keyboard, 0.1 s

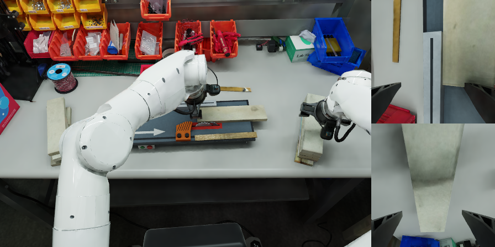R 399 758 546, 14 89 43, -95 1 30, 80. L 4 789 639, 8 93 37, 3 37 -93, 81. Camera 874, -3 82 57, 100 4 0

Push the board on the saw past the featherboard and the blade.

L> a6 r8 x1
